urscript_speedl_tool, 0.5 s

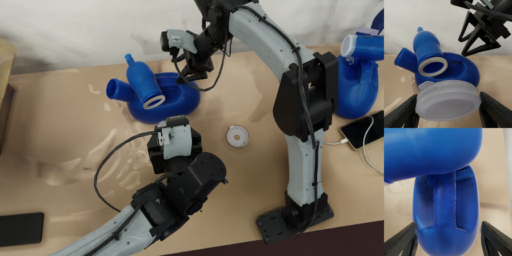R -18 643 465, -62 77 -13, -21 0 98, 67. L -29 594 270, -19 29 94, 98 -1 20, 62. Camera 803, 2 91 42, 100 -3 0

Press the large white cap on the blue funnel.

speedl(in_tool([-0.002, 0.001, 0.000, 0.00, -0.01, 0.00]), a=5) # right
rq_move(83) # right
speedl(in_tool([-0.015, 0.010, 0.027, 0.21, -0.30, -0.28]), a=5) # left
rq_move(200) # left
